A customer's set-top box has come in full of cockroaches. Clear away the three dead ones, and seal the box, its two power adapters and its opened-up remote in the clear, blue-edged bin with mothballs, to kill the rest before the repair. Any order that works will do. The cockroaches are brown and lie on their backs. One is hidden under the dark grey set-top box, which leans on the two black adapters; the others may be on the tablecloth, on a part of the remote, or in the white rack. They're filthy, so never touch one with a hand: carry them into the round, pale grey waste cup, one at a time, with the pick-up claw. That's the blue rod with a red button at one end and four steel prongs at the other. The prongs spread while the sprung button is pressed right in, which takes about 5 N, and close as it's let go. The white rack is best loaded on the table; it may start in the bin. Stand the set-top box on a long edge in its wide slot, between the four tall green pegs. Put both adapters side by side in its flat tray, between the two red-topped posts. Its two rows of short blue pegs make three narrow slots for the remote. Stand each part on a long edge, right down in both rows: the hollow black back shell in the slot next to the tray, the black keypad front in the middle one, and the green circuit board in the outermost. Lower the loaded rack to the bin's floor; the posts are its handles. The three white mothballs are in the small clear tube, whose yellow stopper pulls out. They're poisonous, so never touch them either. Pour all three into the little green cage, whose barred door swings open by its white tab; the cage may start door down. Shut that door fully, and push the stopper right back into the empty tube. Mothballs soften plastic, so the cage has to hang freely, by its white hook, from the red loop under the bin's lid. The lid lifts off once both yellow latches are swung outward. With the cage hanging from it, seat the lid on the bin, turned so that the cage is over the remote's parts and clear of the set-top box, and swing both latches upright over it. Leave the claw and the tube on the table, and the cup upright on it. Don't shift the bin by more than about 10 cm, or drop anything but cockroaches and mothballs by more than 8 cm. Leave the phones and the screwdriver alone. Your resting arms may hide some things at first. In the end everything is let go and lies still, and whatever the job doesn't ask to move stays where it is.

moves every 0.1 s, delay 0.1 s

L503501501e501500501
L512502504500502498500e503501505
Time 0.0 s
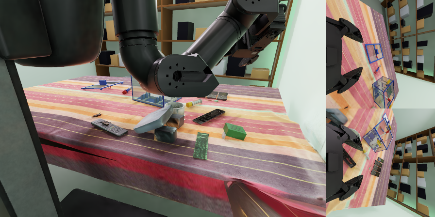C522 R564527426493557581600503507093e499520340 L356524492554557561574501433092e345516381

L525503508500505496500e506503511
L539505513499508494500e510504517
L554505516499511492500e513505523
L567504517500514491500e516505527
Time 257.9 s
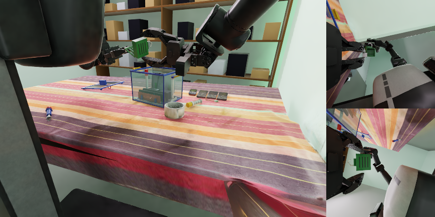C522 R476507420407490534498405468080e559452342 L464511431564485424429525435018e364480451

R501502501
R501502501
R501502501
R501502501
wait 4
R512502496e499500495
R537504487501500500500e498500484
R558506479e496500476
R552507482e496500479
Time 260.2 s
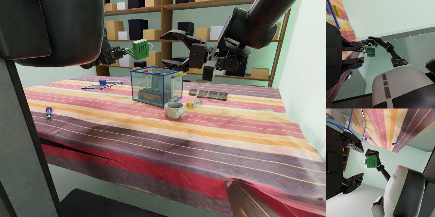C522 R495509413407491535497406467080e558452334 L465512428562487423425520437018e364479451

L509509471501508512490e504490505
L508512468503509513490e504489505
L506516465504510515490e505488506
L503519464506509516490e506487506
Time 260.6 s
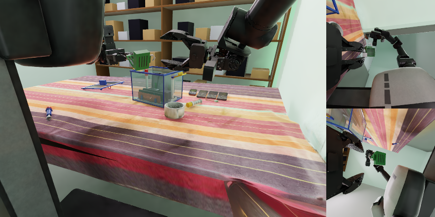C522 R495509413407491535497406467080e558452334 L468518417554501416416506446017e365476453

L499523465510509517490e505485506
L494528468513509517490e506484506
L491530474515508516490e507484506
L487533480517507516490e507484506
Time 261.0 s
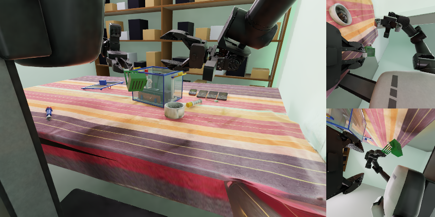C522 R495509413407491535497406467080e558452334 L466532403539530413411490456017e367469456

L484535488520506515490e506484505
L483534496522506512490e506484505
L485531506523505510490e507484504
L486528514523503509490e506484504
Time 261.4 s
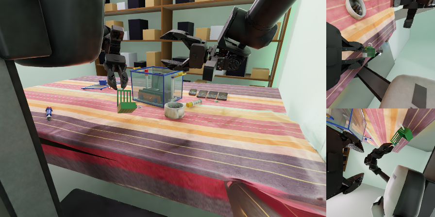C522 R495509413407491535497406467080e558452334 L460546402526558423410484459017e369463458

L488523520523503506490e505485503
L491517524523502504490e505486503
L494512527522501503490e504487502
L497507527519501501490e504488502
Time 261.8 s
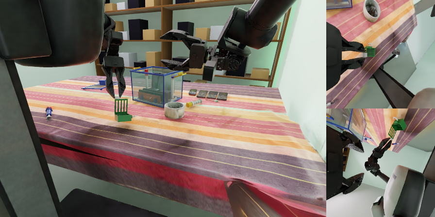C522 R495509413407491535497406467080e558452334 L454556412517583446411490456017e371458459

L499503524516501500490e504490501
L499501521514501500490e504492501
L500500515510501500490e503494501
L502499508506501499490e502496500
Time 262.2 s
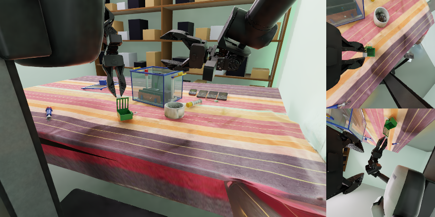C522 R495509413407491535497406467080e558452334 L453558422516593466411498455017e371454459

L502499503e501499500
hold
hold
hold
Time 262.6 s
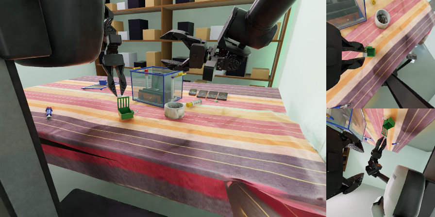C522 R495509413407491535497406467080e558452334 L453558424516594469411501455017e372453459

hold
R499500500499500500466 L501502499
R499500500499500500466 L501504499
R500500501500500500472 L501506499
R501500501500500500490 L500506500
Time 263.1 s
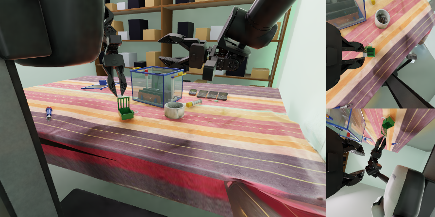C522 R495509413407491534497405468048e558452334 L454558424516594469411501455017e372454459

L499505500499500501518
L499503499499500501518
L500501499500500500516
L499501498500500500507
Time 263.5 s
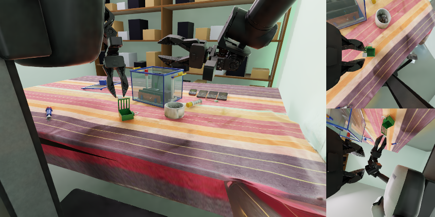C522 R495509413407491534497405468046e558452334 L454559424516594469411501455031e372454459

hold
hold
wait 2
L499497501
L498494502
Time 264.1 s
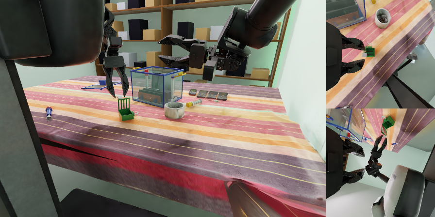C522 R495509413407491534497405468046e558452334 L454559423516594469411501455035e372454459

L499491504
L500491504
L500491504
L500492503
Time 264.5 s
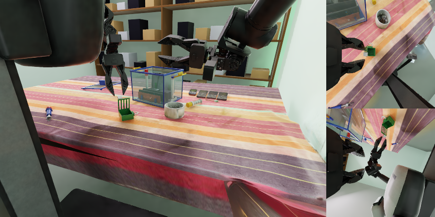C522 R495509413407491534497405468046e558452334 L453557424516594469411500455035e371453459

L501493503
L501494502
L500494502500500500511
L500494502500500500511
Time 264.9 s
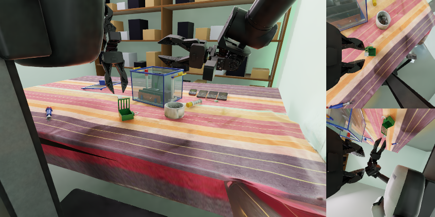C522 R495509413407491534497405468046e558452334 L453555425516594469411500455036e370451459

L501494503500500499509
L501494503
L500494502
L500494502
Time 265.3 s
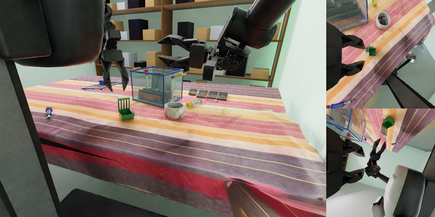C522 R495509413407491534497405468046e558452334 L452553426516594469411500455045e369450459

L500494502
L501493503
L501493502
L501494502
